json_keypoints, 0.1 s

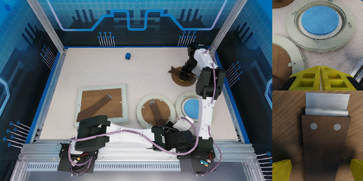R 492 -326 17, 3 5 -100, -88 48 0, 74. L 105 -215 117, 57 -55 -60, -70 -71 -1, 0. Camera -108 4 844, 50 0 -87, 0 -100 0
{"right": {"points": [487.7, -332.2, 137.1, 532.8, -348.2, 17.5, 450.6, -303.1, 17.2]}, "left": {"points": [36.3, -148.7, 189.2, 98.1, -222.1, 116.5, 112.1, -207.8, 116.8]}}

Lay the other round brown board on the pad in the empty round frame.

{"right": {"points": [487.9, -333.0, 135.7, 532.1, -349.0, 15.8, 449.7, -304.0, 16.1]}, "left": {"points": [36.3, -148.8, 189.4, 98.1, -222.4, 116.8, 112.1, -208.1, 117.0]}}
